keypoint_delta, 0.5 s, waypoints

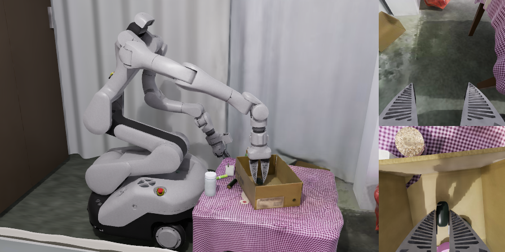R 321 841 1589, 7 100 -1, 100 -7 2, 27. L 245 1021 2076, 49 86 -11, -25 2 -97, 119. Base. Camera 878, 0 34 94, 100 0 0

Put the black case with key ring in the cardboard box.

R500503497508500499494500498 L500500500 B500500500
